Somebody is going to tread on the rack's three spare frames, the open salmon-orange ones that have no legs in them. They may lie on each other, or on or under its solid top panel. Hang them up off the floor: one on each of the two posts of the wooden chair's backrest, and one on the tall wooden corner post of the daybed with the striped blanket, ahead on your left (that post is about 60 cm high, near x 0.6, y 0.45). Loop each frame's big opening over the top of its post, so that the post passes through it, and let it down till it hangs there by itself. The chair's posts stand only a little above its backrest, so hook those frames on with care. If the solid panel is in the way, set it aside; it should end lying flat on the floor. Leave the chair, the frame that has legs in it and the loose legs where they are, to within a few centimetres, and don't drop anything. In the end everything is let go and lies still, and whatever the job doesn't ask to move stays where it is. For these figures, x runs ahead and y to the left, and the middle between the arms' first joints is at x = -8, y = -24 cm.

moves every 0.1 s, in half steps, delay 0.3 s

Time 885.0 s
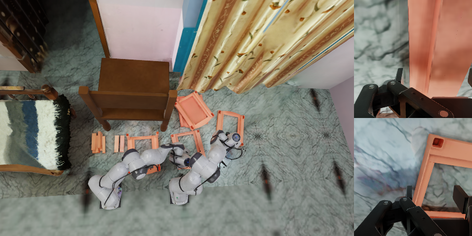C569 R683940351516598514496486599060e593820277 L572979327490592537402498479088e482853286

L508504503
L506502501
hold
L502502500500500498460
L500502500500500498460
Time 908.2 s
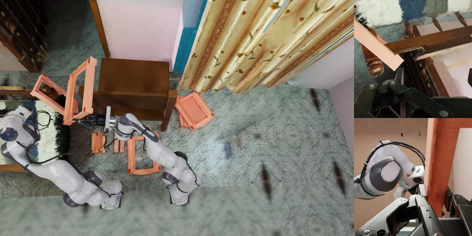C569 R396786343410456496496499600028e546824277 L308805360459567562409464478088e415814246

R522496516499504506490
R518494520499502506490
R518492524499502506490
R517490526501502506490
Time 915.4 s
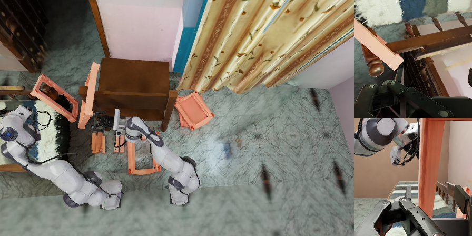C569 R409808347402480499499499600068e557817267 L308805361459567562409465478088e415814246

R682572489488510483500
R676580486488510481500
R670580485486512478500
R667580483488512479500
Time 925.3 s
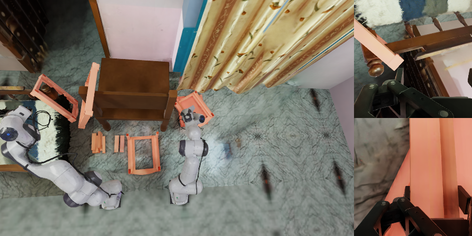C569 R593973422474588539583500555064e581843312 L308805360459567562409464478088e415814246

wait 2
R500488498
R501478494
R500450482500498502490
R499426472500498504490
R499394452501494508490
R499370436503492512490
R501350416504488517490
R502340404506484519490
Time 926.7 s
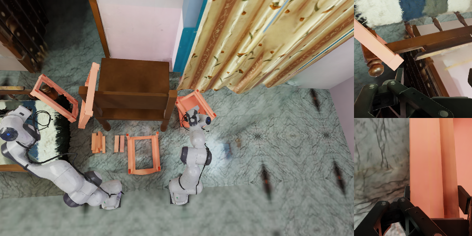C569 R592946412463583541581508558064e581827294 L308805360459567562409464478088e415814246

R510336423516478518490
R509336431516478516490
R511336437517478514490
R510336441517478512490
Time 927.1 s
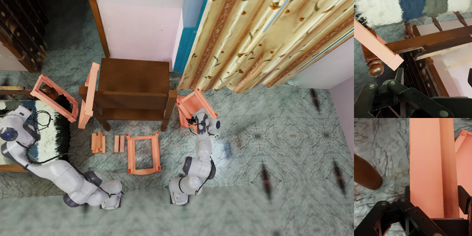C569 R592920399447574542574515566064e583818274 L308805360459567562409464478088e415814246

R512334445517480512490
R513332451517480512490
R515332455517480512490
R514332457517482512490
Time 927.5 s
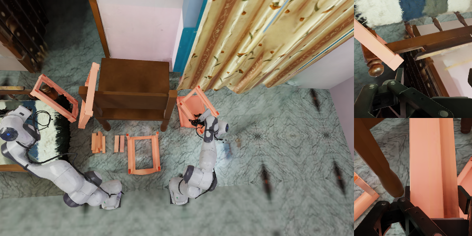C569 R591895389435562543565517574064e583814259 L308805360459567562409464478088e415814246

R512334459517482514490
R508332461516484516490
R502330462516484518490
R498328466516486520490
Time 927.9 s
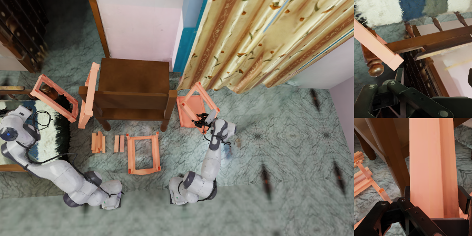C569 R590869380424551541555515582064e582813249 L308805360459567562409464478088e415814246

R492328465516484520490
R485330466516484522490
R475334467516482522490
R467336468516482522490
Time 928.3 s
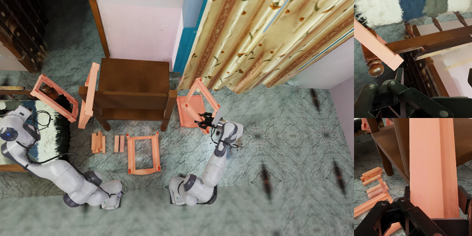C569 R588844371415538537544513589064e582814244 L308805360459567562409464478088e415814246

R447344472516480522490
R430352475516478522490
R405378482514474520490
R386400490512472519490
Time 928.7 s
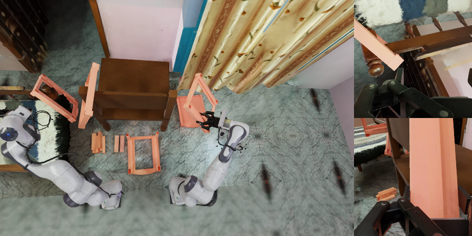C569 R583818362407523530533509594064e583814242 L308805360459567562409464478088e415814246

R367442504510472517490
R352474515506472517490
R359510522505476513490
R373536527503480512490
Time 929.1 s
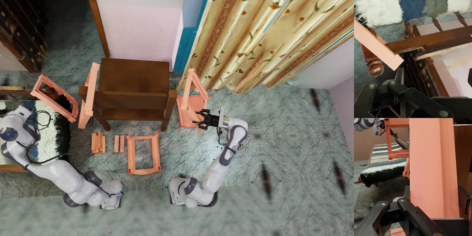C569 R569799356402509518518502598064e583814240 L308805360459567562409464478088e415814246

R403548528503488510490
R425552528501492508490
R451544527501496506490
R467534529
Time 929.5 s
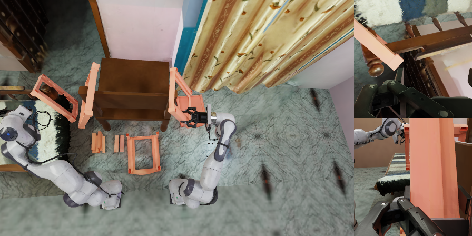C569 R548799355400502502502501600064e582814241 L308805360459567562409464478088e415814246

R483520530
R491510531
R495504532
R495502532
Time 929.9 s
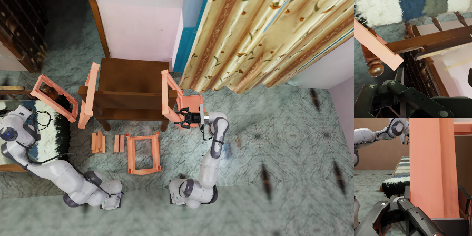C569 R540806355400499496496501600064e582814242 L308805360459567562409464478088e415814246

R495502526
R498502520
R501504514
R503502510
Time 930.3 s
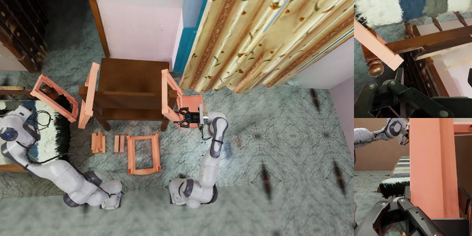C569 R539806357400498498498500600064e582814242 L308805360459567562409464478088e415814246

R505502509
R504498504
R502496502
R500496498
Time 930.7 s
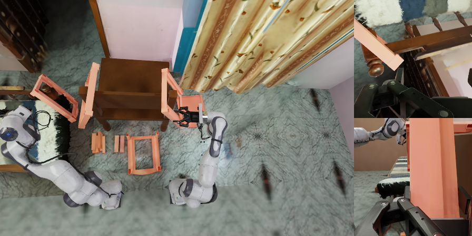C569 R539807358400498499499500600064e582814243 L308805360459567562409464478088e415814246

R500496496
R500498496
R500500496
R500502496
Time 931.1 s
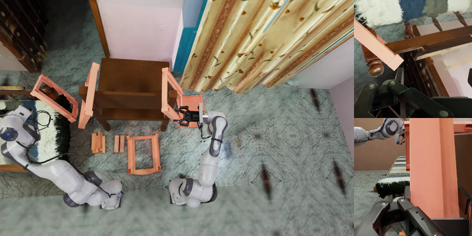C569 R539806359400499499499500600064e582814244 L308805360459567562409464478088e415814246

hold
hold
hold
hold
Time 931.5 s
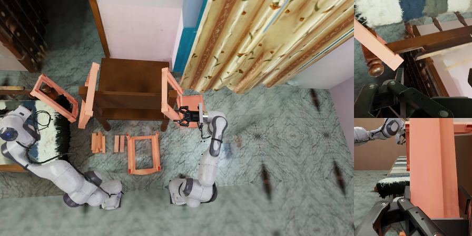C569 R539806359400499499499500600064e582814244 L308805360459567562409464478088e415814246

hold
R498514498500498504490
R494528497499498506490
R490540499499498508490
R488548499501500510490
R486548497501500512490
R486544495501500512490
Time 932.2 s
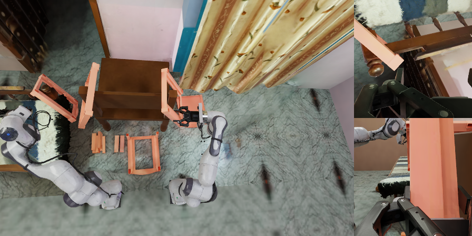C569 R539808359400498498498501600064e582814244 L308805360459567562409464478088e415814246

R489538493503500514490
R493532493503500514490
R495530493503500514490
R497528494503502514490
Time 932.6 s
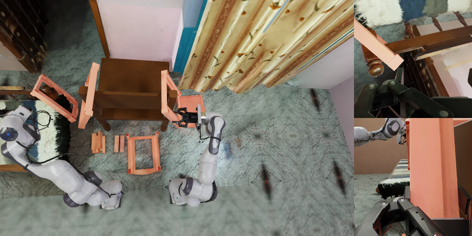C569 R538815359400494497497502600064e582813245 L308805360459567562409464478088e415814246

R499520494503502512490
R499512492503502510490
R501504492503500506490
R501504492
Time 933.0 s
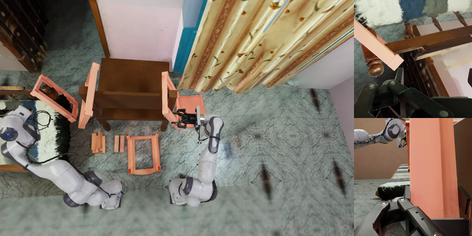C569 R538819359401489497497502600064e582813245 L308805360459567562409464478088e415814246

R499502492
R499504494
R497502494
R497502494
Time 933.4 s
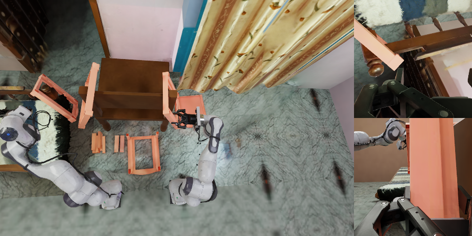C569 R538820359401487498497502600064e582813245 L308805360459567562409464478088e415814246

R496500496
R498500496
R498498496
R498498496
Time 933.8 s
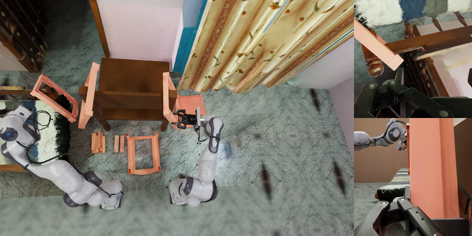C569 R538820359401486497497500600064e582814245 L308805360459567562409464478088e415814246

hold
hold
hold
hold
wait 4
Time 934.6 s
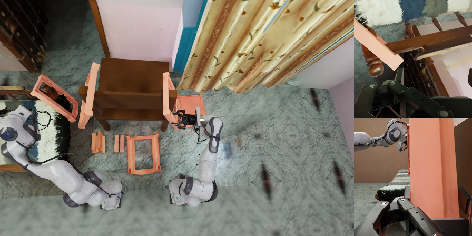C569 R538820359401485497497500600064e582814245 L308805360459567562409464478088e415814246

hold
R500502504
R500502504
R500502504500502500525
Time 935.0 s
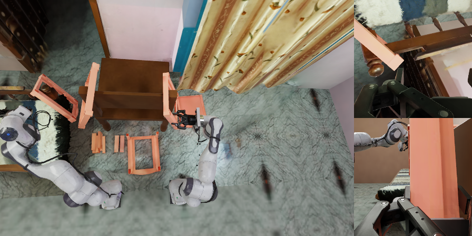C569 R537820358401485497497500600064e582814244 L308805360459567562409464478088e415814246

R500502504500502500525
R500502502500500500525
R500502502500500500517
R500502502500500500505
hold
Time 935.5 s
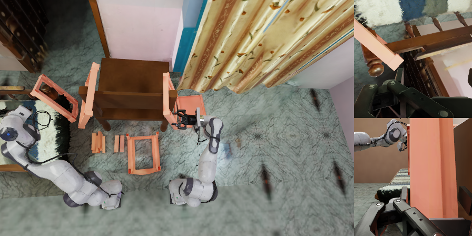C569 R538820358401485498498500600078e582814244 L308805360459567562409464478088e415814246

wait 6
R510504501
R518504502
R540504504
R562502506
R581490512
R590478519
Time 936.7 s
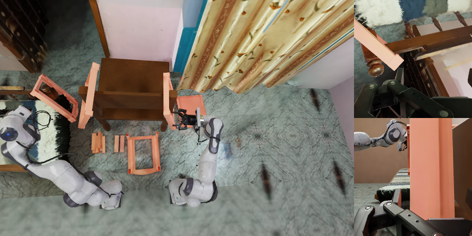C569 R538820359401485498498500600089e582814244 L308805360459567562409464478088e415814246

R594474526498494496500
R591476532497494494500
R574484528497492494500
R558494524497492494500
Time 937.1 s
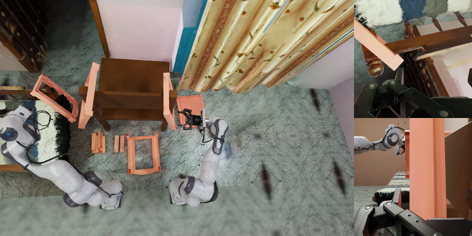C569 R548817359402483500501499600089e583814246 L308805360459567562409464478088e415814246

R534500518497492494500
R521504514495494493500
R513504509494494495500
R512504503494494495500
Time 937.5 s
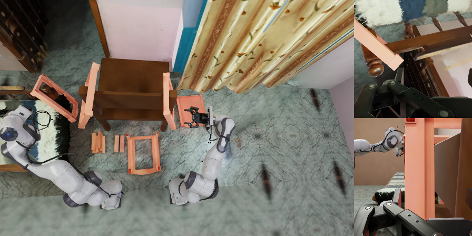C569 R558814362401483500501498600089e585814251 L308805360459567562409464478088e415814246

R512504503496494496500
R512504503496494496500
R512506503496494496500
R508506505
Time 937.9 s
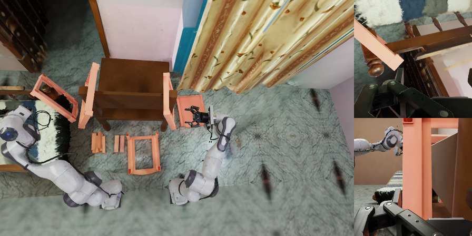C569 R559814363401484500500499600089e585814253 L308805360459567562409464478088e415814246

R504508502
R500506500
R498504498
R499500494
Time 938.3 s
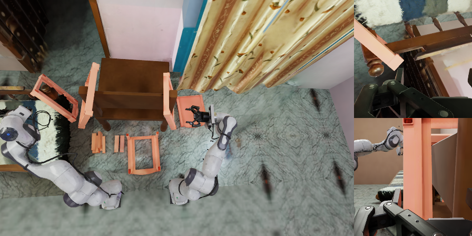C569 R560813363401485498498500600089e585814255 L308805360459567562409464478088e415814246

R499500494
R499498494
R498498496
R498498496
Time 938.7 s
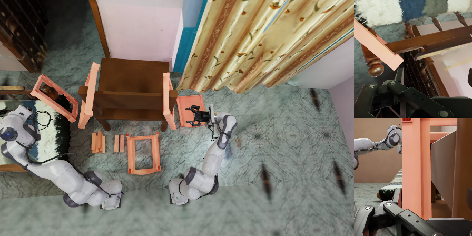C569 R560814364401486497497501600089e585814257 L308805360459567562409464478088e415814246

R498498496
R498498496
R498498496
R498498496
R498498496
R498498496
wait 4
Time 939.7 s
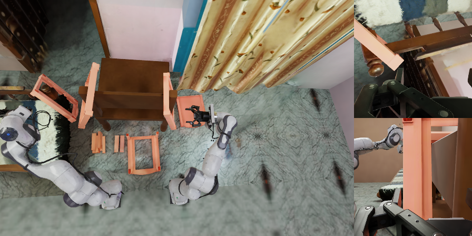C569 R560814363401486497497500600089e585814256 L308805360459567562409464478088e415814246

hold
hold
hold
hold
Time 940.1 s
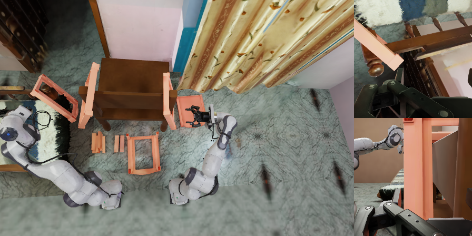C569 R560814363401486497497501600089e585814256 L308805360459567562409464478088e415814246

done
